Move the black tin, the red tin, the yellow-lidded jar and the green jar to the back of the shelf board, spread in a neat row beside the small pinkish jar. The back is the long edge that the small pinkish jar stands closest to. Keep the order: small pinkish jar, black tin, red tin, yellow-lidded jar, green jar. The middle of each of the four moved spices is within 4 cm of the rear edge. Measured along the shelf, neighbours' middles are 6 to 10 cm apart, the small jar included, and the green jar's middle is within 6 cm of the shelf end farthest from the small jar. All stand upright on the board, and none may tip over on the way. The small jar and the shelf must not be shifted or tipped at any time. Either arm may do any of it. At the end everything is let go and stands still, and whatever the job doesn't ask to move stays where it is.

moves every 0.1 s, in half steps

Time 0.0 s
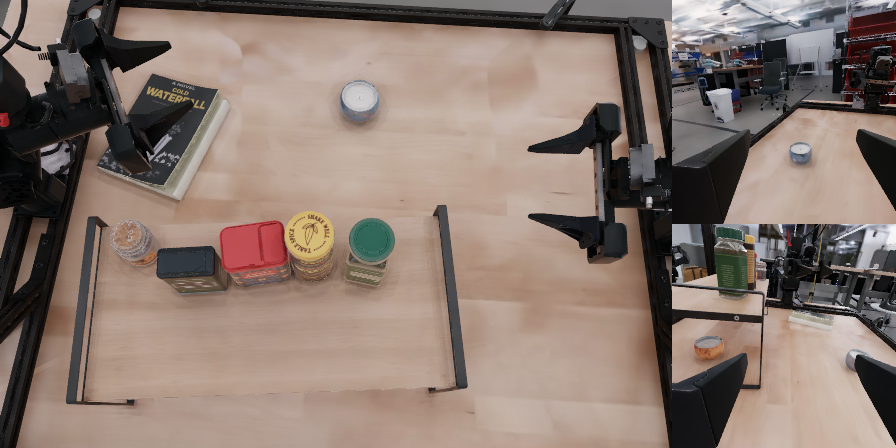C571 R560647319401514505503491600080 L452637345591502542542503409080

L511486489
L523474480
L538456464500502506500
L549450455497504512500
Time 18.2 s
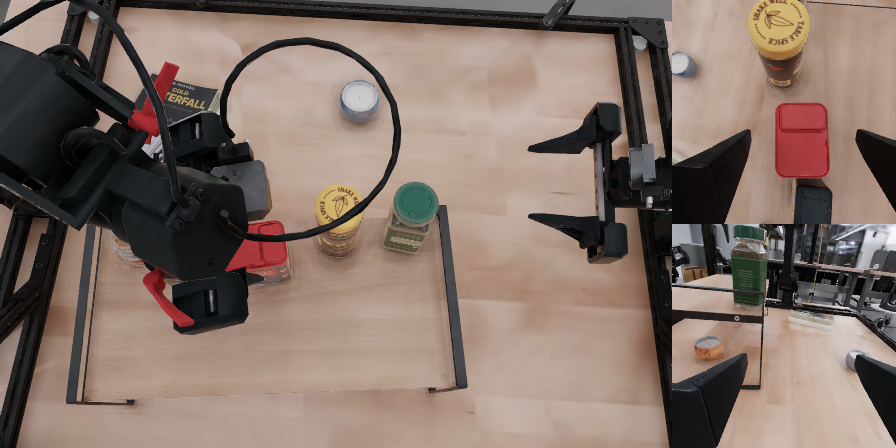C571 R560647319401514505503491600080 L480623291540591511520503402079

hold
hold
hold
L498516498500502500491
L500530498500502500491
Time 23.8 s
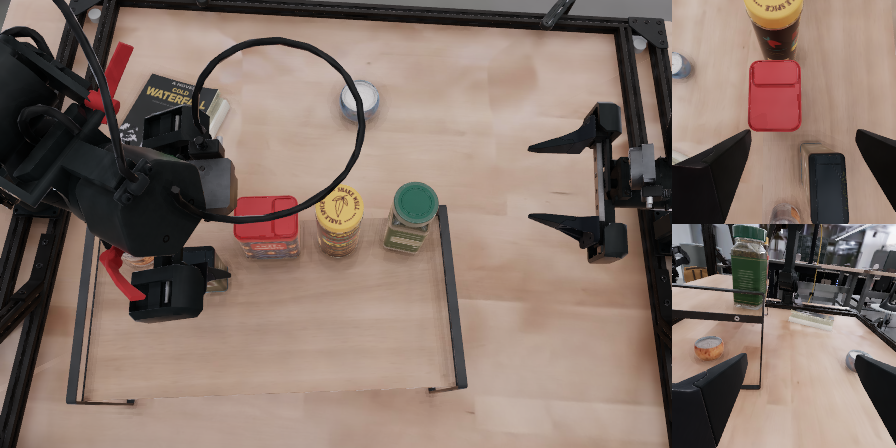C571 R560647319401514505503491600080 L472623291540591506509502400079

L465500480
L479500491
L485500491
L483500491500498500500
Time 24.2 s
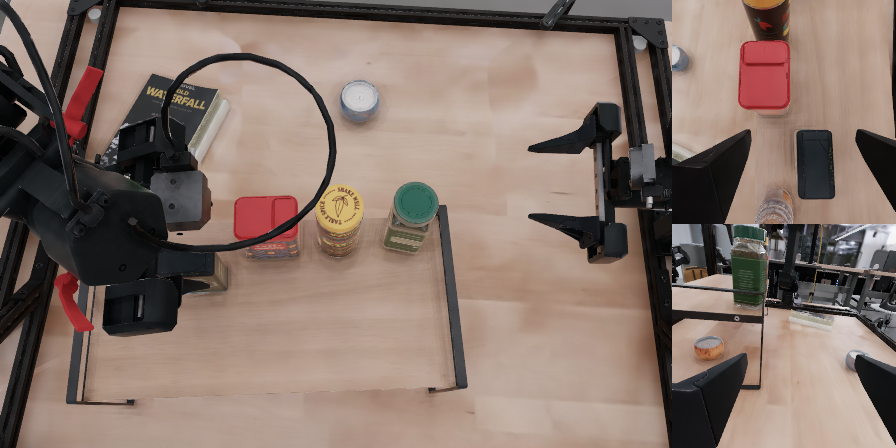C571 R560647319401514505503491600080 L468623289541591506509502400079

L483500489
L487500491
L488500493
L490500495
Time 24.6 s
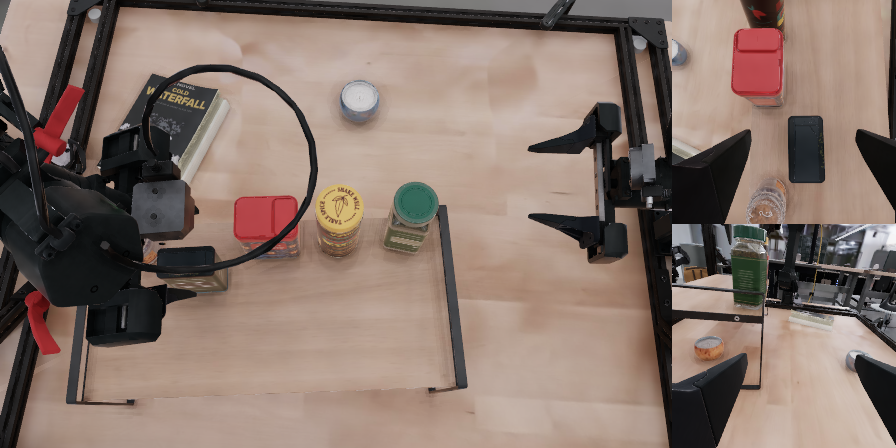C571 R560647319401514505503491600080 L465623287541591506510502401079

L492500495
L492498495
L490500495
L492500497
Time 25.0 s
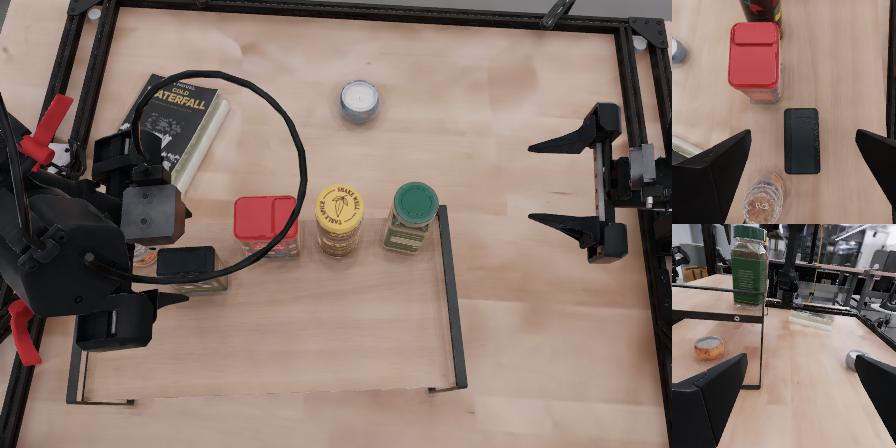C571 R560647319401514505503491600080 L464623286541591506510502401079

hold
hold
hold
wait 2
L502518500500498500474
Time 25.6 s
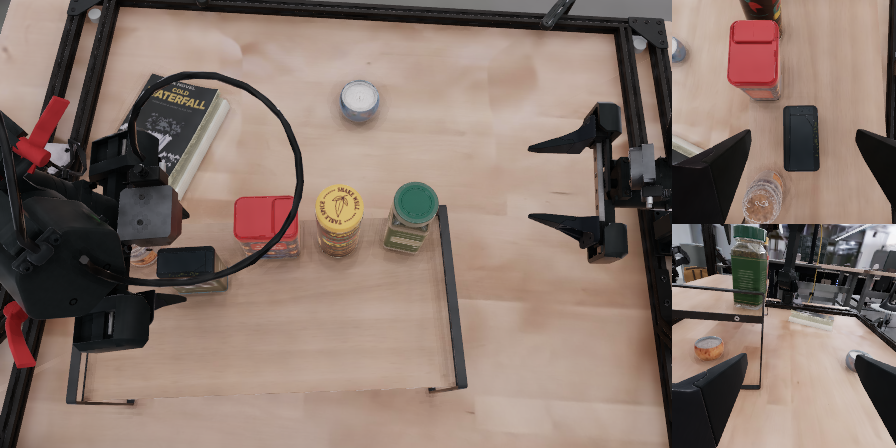C571 R560647319401514505503491600080 L463624286541591507510503401074

L502530500500498500474
L502532500500498500484
L502524500
L500520500
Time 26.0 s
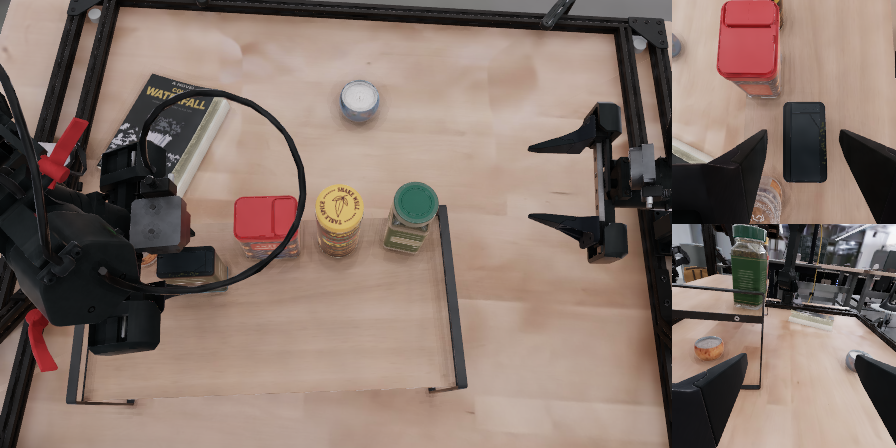C571 R560647319401514505503491600080 L463629286540591507511503401054

L500516500
L502512498
L502510500
L500510500
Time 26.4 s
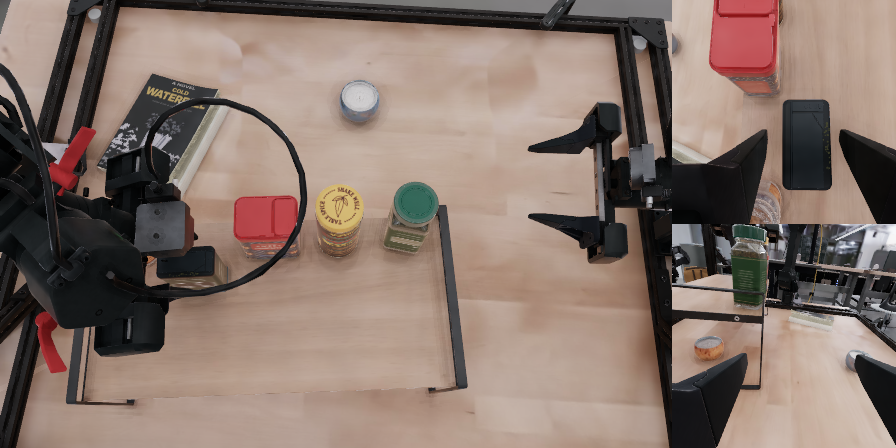C571 R560647319401514505503491600080 L463632286540591507511503401054

L500512500
L500510500
L500508500
L500502498500500500464
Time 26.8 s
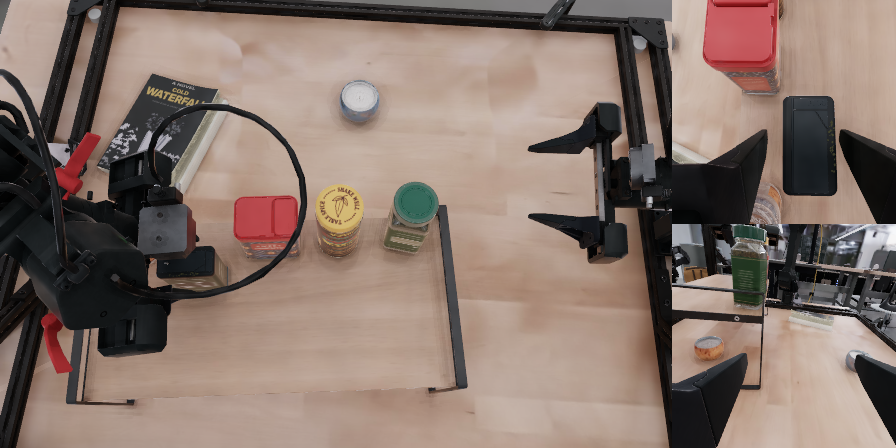C571 R560647319401514505503491600080 L463634286540591507511503401048

L500500498500500500464
L502498500500500500476
L502500500500500500485
L500500500500500500485
L500500500500500500485
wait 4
L501488510
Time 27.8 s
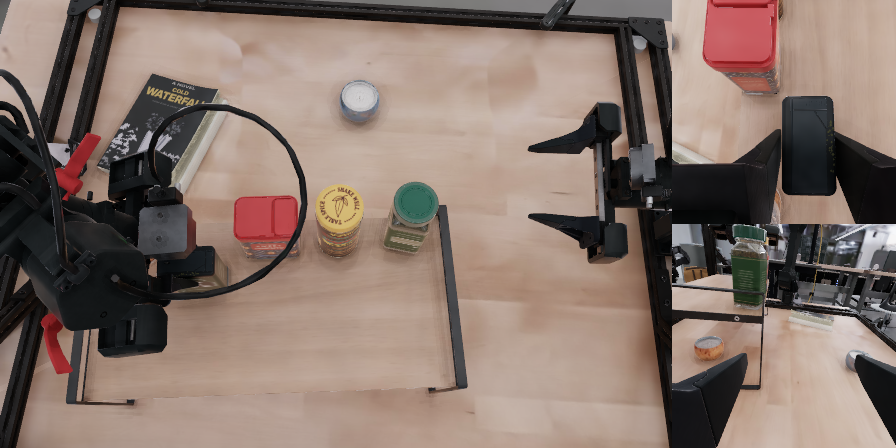C571 R560647319401514505503491600080 L464633286540591507512503401033

L501474518
L502480530500502500490
L502494534
L502502532
